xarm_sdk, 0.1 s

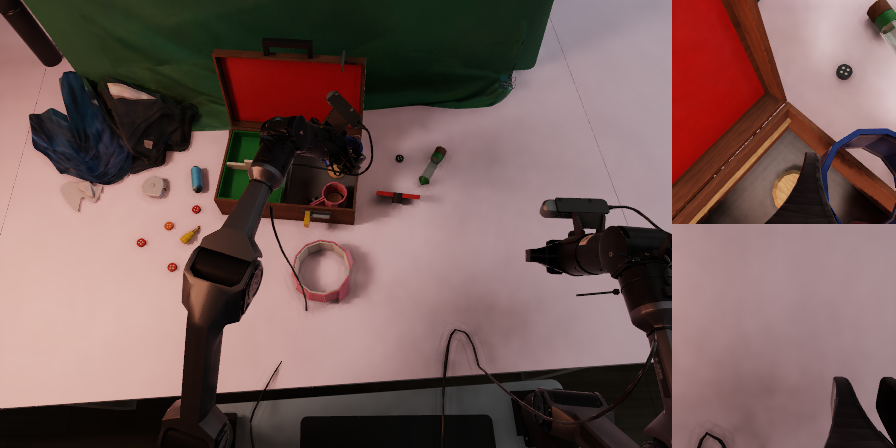R 243 -325 169, 30 -3 -95, -11 -99 0, 20. L 525 7 127, 35 -52 -78, -84 -54 -1, 54. Camera -2 56 903, 42 -1 -91, -7 -100 -2
right.set_servo_cartesian([242.8, -325.4, 168.6, 180.0, -17.8, -6.3])
right.set_gripper_position(168)
left.set_servo_cartesian([525.5, 6.6, 126.8, -179.1, -39.0, -57.5])
left.set_gripper_position(457)

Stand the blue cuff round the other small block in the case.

left.set_servo_cartesian([545.2, 26.8, 114.3, -179.3, -38.4, -56.0])
left.set_gripper_position(401)
